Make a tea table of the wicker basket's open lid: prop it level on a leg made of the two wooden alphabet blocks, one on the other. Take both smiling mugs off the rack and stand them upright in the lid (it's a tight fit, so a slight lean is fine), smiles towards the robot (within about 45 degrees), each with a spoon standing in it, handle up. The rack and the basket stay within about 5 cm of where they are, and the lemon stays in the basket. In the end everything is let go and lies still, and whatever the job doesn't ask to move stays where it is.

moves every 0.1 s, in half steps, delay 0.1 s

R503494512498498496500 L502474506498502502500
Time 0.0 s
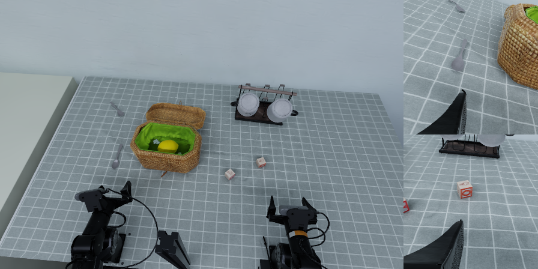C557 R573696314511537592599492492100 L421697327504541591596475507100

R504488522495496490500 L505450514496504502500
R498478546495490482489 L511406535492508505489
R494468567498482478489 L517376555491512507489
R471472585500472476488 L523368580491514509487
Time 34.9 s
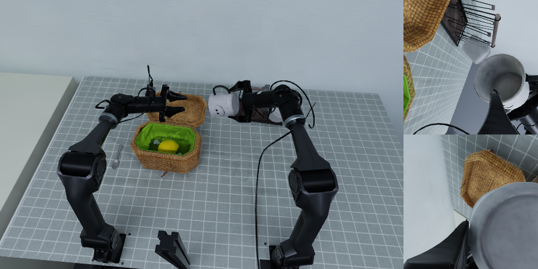C557 R523663392436564542499554416090 L483663394590530531519408534042

R454478474467516567490 L508506497
R454476474465516565490 L508506497
R456476474463516565490 L506504498
R455476472461516565490 L504500498
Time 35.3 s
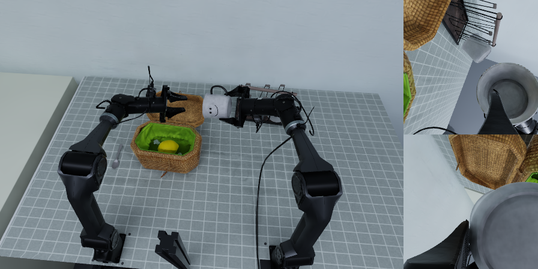C557 R517662387422549539477535409090 L484664393591530530519408536042

R455476472459516566490
R462476475467514557490
R468476481472510547490
R475476486483504532490
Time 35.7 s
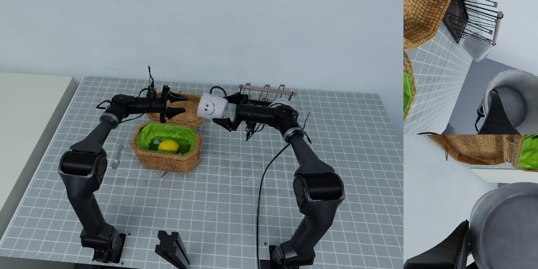C557 R513662385415533540460509409090 L484664393591530529518409536042

R481478488490500521490
R485480489493498515490
R487482489495498512490
R487484489495498512490
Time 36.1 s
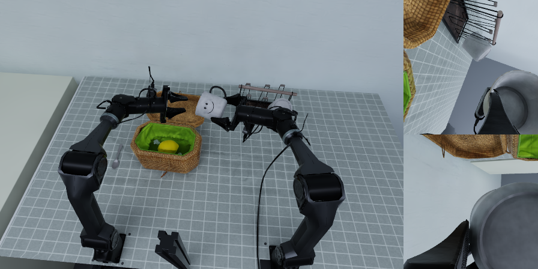C557 R512661384414529541458503409090 L484664393591530529518409536042

R487484489495498512490
R487484489495498512490
R487484489495498512490
R487482489495498512490
R487482491497498512490
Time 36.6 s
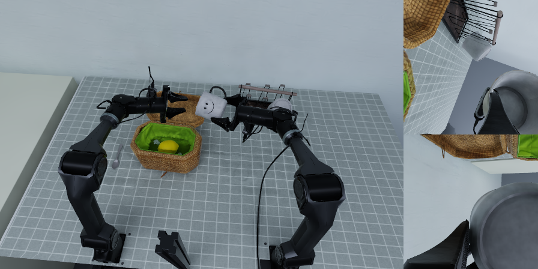C557 R512661384414529541458502409090 L484664393591530529518409536042

R485482491497498510490
R487482491497498510490
R485484489495496510490
R487484489497496510490
R487482489497496512490
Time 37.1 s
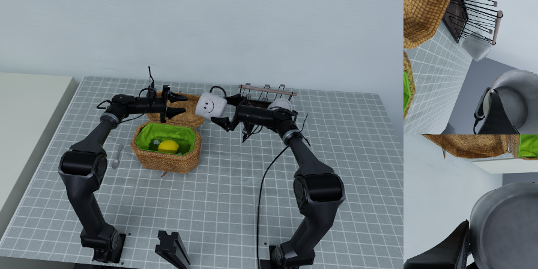C557 R512661384414529541457502410090 L484664393591530529518409536042

R487482489497496510490 L520508496502502496500
R487484489495496510490 L539516491501504490500
R487482489495496512490 L551522486499504488500
R487482489497496510490 L551530486497500488500
R487484489497496510490 L547528486497498492500
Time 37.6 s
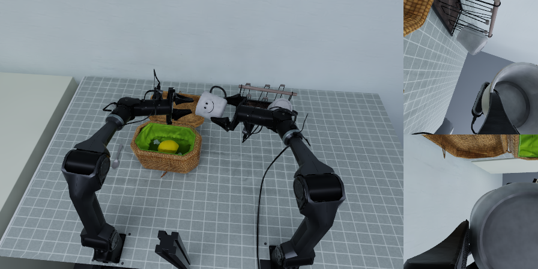C557 R512661384414529541457502410090 L491664391594524526514407534042

R487482489497496510490 L543522486
R487484489497496510490 L541518485
R487482489497496510490 L539518485
R487482489497496510490 L523514490
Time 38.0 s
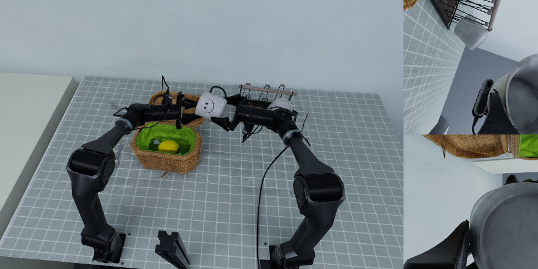C557 R512661384414529541457502410090 L499667388594521525511407535042

R487484489497496510490 L508510497
R487484489497496510490 L496506502
R487482489497496510490 L494506502
R487482489497496510490 L494506500
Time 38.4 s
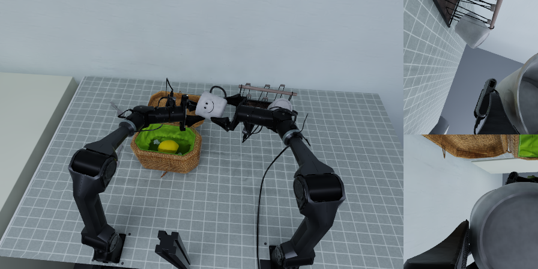C557 R512661384414529541457502410090 L502668387594521525511407535042

R487484489497496510490 L494506500
R487482489497496510490 L494506500
R487482489497496510490 L494504500
R487484489497496510490 L494504500
R485484489497496510490 L496502500
R487482489497496510490 L496500500
R487482489497496510490 L496500500
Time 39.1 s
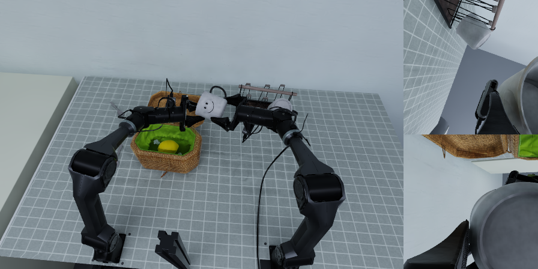C557 R512661384414529541457502410090 L501668387594521526511407535042

R487482489497496510490
R487484489497496510490
R487482489497496510490
R487484489497496510490
R487484489497496510490
R487484489497496510490
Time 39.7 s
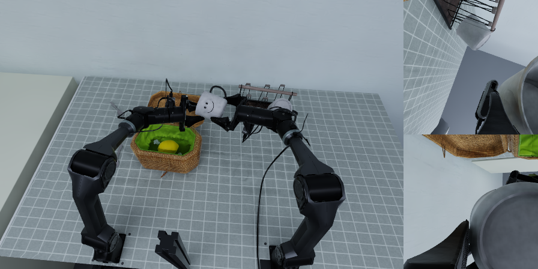C557 R512661384414529542457501410090 L501668387594522527511407535042

R487486489497496508490
R487486489497496508490
R489486489497496508490
R489486489497496508490
R489486489497496508490 L502504504
R489488489497496508490 L505508508
R489488489497496508490 L505508508500500502460
R489488489497496508490 L504508506500500500460
